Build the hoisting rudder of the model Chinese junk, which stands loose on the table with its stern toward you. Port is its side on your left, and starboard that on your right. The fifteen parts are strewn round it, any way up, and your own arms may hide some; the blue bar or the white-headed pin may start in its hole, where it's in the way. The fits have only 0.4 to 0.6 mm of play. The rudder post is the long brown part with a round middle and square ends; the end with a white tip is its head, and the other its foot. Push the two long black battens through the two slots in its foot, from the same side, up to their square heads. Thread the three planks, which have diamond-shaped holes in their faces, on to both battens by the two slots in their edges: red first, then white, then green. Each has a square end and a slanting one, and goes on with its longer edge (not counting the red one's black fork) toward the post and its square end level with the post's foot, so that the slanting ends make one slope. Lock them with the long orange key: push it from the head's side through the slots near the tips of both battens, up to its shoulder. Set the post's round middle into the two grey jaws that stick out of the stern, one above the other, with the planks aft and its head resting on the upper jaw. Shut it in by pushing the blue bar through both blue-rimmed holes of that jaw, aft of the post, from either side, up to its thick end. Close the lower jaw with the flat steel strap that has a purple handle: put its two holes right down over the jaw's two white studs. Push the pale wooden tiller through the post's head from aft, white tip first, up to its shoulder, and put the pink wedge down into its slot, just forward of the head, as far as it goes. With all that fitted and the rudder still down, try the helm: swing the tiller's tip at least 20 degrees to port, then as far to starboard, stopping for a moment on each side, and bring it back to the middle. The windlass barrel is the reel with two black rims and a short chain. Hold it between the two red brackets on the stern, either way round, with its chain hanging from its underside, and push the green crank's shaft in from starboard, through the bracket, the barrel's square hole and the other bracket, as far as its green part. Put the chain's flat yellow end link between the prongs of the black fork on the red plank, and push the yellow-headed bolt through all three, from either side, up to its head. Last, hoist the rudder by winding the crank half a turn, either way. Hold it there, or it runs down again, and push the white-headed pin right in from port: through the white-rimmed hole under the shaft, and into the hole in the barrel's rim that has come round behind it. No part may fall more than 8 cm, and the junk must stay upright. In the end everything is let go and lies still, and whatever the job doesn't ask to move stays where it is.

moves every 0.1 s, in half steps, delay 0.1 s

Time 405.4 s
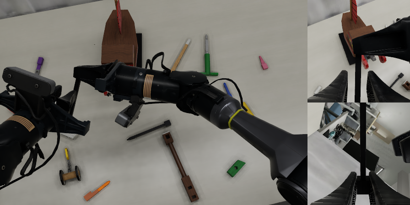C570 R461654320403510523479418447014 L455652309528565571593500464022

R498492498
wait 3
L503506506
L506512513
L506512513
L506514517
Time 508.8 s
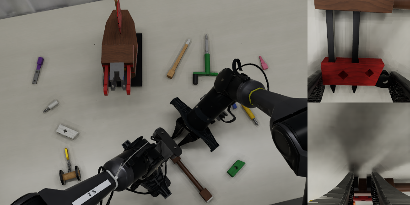C570 R513723300451578460562500422019 L494724280502600500563499422074

L513498512
L515498512
L513498512502500498490
L513498512
L513498512
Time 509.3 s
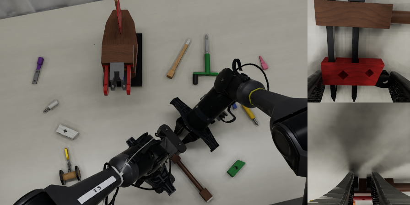C570 R513723300451578460562500422019 L496724282502600500563499422074

L514498514
L513498512
L513498512
L515498512
L515498512
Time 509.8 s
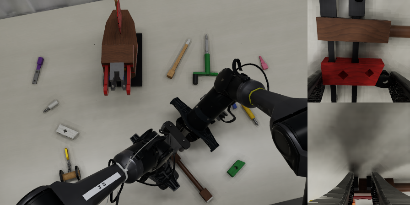C570 R513723300451578460562500422019 L499724284503600501563499422074

L513498512
L513498512
L513498512
L515498512
L511498510
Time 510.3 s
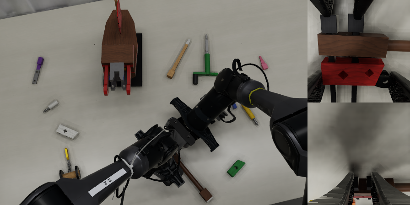C570 R513723300451578460562500422019 L501724286503600501563499422074

L507498507
L507498507
L505498505
L504498503
hold
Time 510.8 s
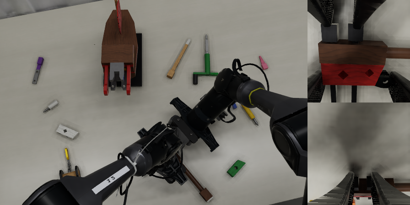C570 R513723300451578460562500422019 L503724287502600500563499422074

hold
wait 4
L502498502500500498514
L502498502500500498510
L500498502500500500505
hold
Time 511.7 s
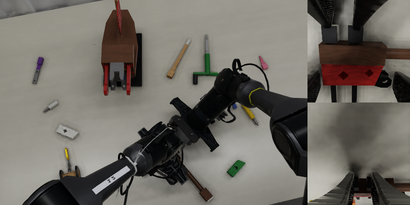C570 R513723300451578461562500422019 L503724288502600501563499422084

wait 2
L498490498
L496480497
L484460502
L471444506500496500500
L450442512500492498500
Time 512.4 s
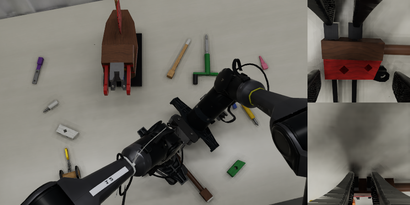C570 R513723300451578461562500422019 L502719287502600501563499422084

L431448515498488498500
L418456511498488498500
L441476502496492499500
L441482500496490499492
L433482501496486497492
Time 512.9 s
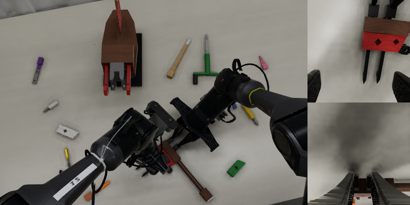C570 R513723300451578461562500422019 L490710292504600502568499427080

L419476503497482496500
L439484502496486497500
L441490504497484496500
L433494505497480496500
L420492512499476494500
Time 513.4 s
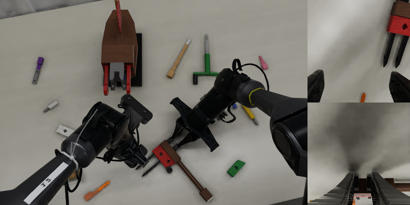C570 R513723300451578461562500422019 L476706294506600502576497435076

L442494508499482496500
L442498510499484496493
L436502514501480496493
L423504518501476496500
L444504513503482496500
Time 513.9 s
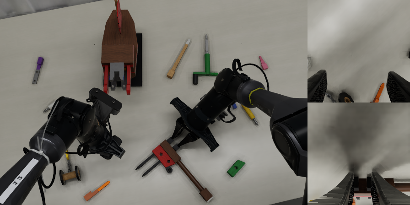C570 R513723300451578461562500422019 L461705297507600503585496447070

L446508515500484498500
L439514520500486500500
L430518523500484502500
L447518517500488502500
L455522516497492504500
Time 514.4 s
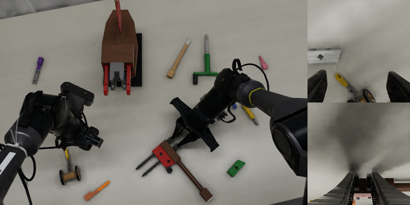C570 R513723300451578461562500422019 L448707301506600504590496457070

L459526517497496506500
L461526517497498506500
L465522520499498506500
L471518518
L480512513
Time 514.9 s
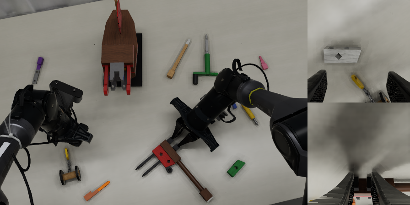C570 R513723300451578461562500422019 L442711303503600501591497459070

L485512510499500504500
L485514508
L483516508
L483516506
L483516506500500502500
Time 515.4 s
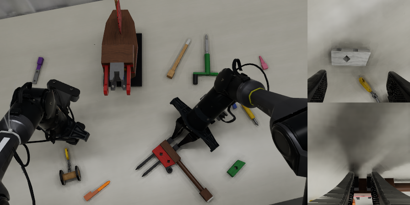C570 R513723300451578461562500422019 L440713304502600501591498459070

L487514504
L492510503
L494508503
L494506503
L494504503
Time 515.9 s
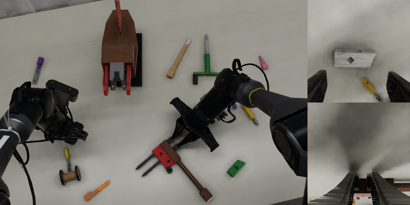C570 R513723300451578461562500422019 L438715305502600500591498459070

L494504503
L496504501
hold
hold
hold
hold
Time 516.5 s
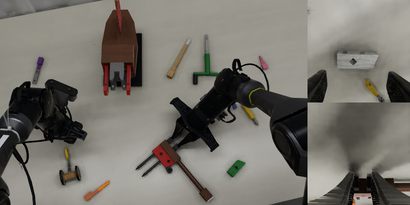C570 R513723300451578461562500422019 L438715305501600501591499459070

L500514500
L500526500
L500532500500502502500
L499532496
L501528496
L501518496
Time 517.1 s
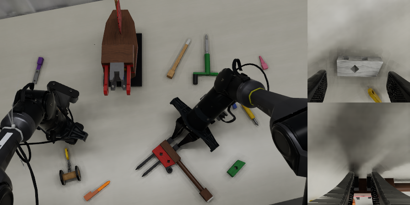C570 R513723300451578461562500422019 L438720306501600501591500459070

L501516496
L501516494
L503520494
L503520494
L503516494
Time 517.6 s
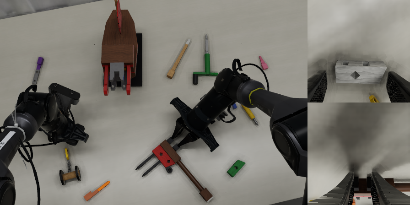C570 R513723300451578461562500422019 L438723306501600501591500459070

L501510494
L501506494
L501504494
L501502494
L501502492
L501502494
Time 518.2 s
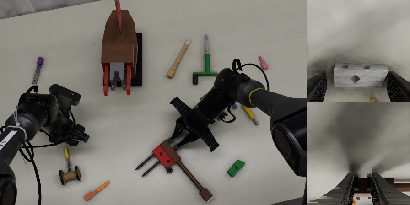C570 R513723300451578461562500422019 L437725306501600501591500459070

L501502496
hold
hold
L502500500500500500472
L502498500500500500472
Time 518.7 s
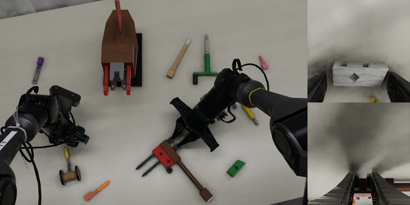C570 R513723300451578461562500422019 L437725305501600500591500459056

L500498500500500500486
L502500500500500500490
L502500500500500500490
L500500500500500500490
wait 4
L500490500
L500480500
L518456486500504500490
L536432472500510500490
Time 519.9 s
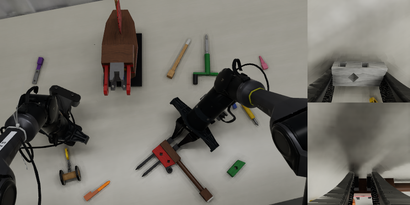C570 R513723300451578461562500422019 L438723305501600501591500458053

L552434458500514500490
L557450447498514500490
L554468445498512500490
L556482441498516502490
L559492439498518502490
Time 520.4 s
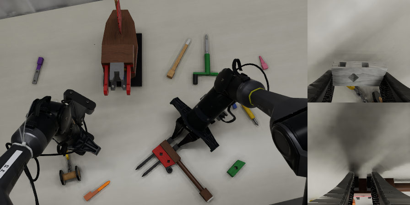C570 R513723300451578461562500422019 L451713295501600501584500446053

L556496441498518500490
L557506447500522500490
L563514454502526500490
L562518460502528500490
L565520464504526501490
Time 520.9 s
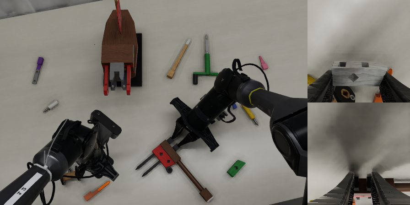C570 R513723300451578461562500422019 L463715284500600500574500432053

L565524464504522501490
L563526466502520500490
L539520477500512500490
L533518482500506500490
L531518482500504500490
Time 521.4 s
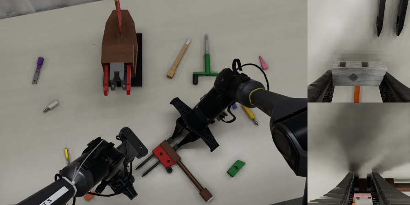C570 R513723300451578461562500422019 L474719278500600501563501423053

L533518482500504500490
L528516484
L522514489500502500490
L515508494
L512508498
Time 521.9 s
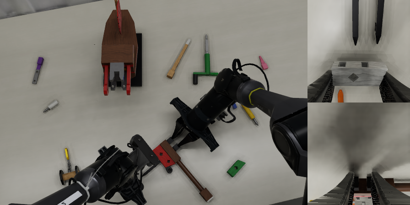C570 R513723300451578461562500422019 L479722275499600501561501421053

L514508498
L516510498
L518510498500500498490
L518508500
L514504504
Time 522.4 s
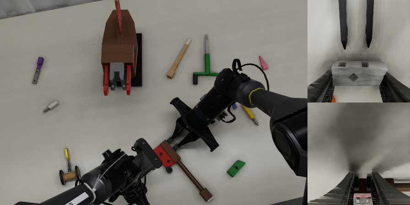C570 R513723300451578461562500422019 L481724273499600500560501420053

L511500506
L509498507
L509496507
L509496507
L507498505
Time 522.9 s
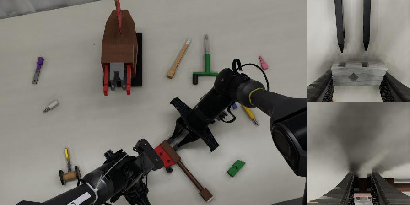C570 R513723300451578461562500422019 L482724274499600501560501420053

L504500503
hold
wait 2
L506500503
L511500506498498498490
L511500506
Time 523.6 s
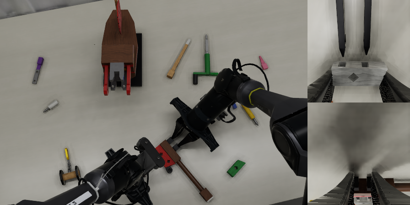C570 R513723300451578461562500422019 L483724275500600501560501420053

L506500503
hold
L496500497
L496500497
L496500497
L496500497
hold
L500498500
L502498502
L503498504
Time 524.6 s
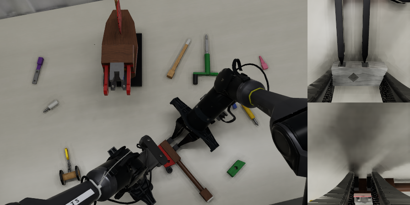C570 R513723300451578461562500422019 L485724276501600501561500421053

L504500503
L504500503
L505500505
L505500505
L507500505
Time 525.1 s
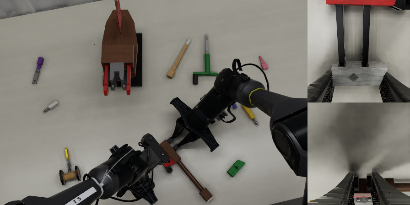C570 R513723300451578461562500422019 L486724277501600501561500421053

L509500507
L511500510
L511500510
L507500505
hold
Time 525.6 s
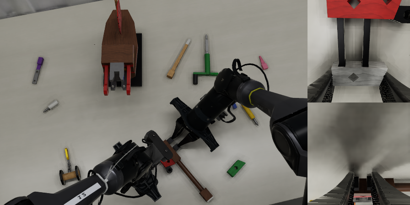C570 R513723300451578461562500422019 L488724279501600501561500421053

hold
hold
L504498503
L509500507
L509500507
L509500507
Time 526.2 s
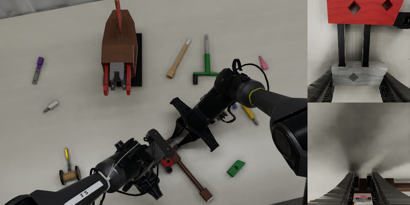C570 R513723300451578461562500422019 L489724280501600501561500421053

L511498508
L513498510
L511498508
L511500508
L513500508
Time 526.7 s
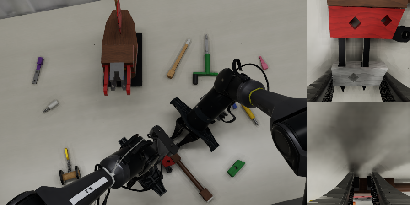C570 R513723300451578461562500422019 L491724282501600501561500421053

L515498508
L511498508
L511498508
L513500508
L513498510
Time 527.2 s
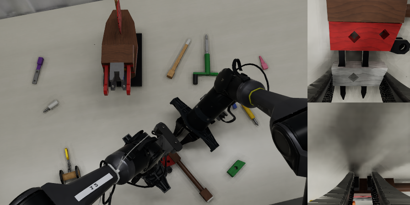C570 R513723300451578461562500422019 L493724284501600501561500420053

L511498508
L511498508
L513498508
L513498508
L511498508
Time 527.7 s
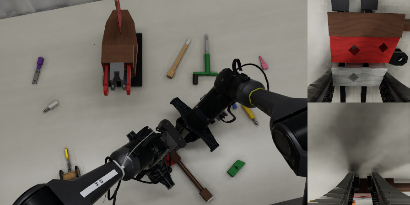C570 R513723300451578461562500422019 L496724286501600501561500420053

L509498505
L506498503
L504498503
L504498503
hold
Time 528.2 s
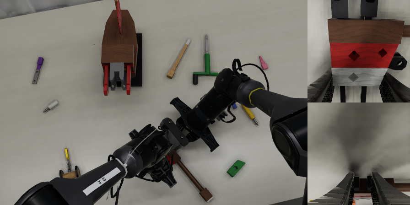C570 R513723300451578461562500422019 L496724286500600500561500421053

hold
L502500502502500498514
L502500500502500498510
L500500500500500500505
hold
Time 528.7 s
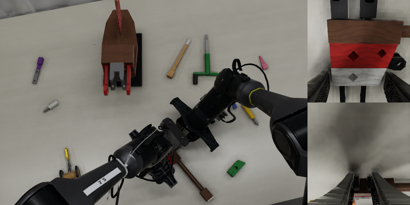C570 R513723300451578461562500422019 L497724286500600500561500421063

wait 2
R505492505 L498488500
R511484510 L496478499
R526464516502500498500 L496454497505500493500
R543446526 L497434496512500485500
R571436515513498490509 L490442487526498469500
R595434499518494482509 L483458478538494455500
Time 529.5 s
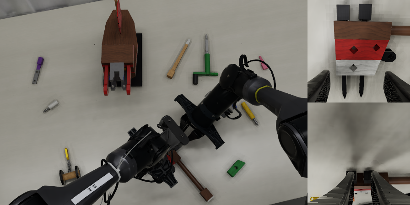C570 R519717303452579461562500422023 L496715285508599507561501421063

R611448470524490475511 L475472475548492446500
R617462451522490471507 L471472476552492444500
R619480439522488469506 L470474480549492450500
R617490441527490467500 L470474484544492455500
R602508447526490471500 L481484491533494466500
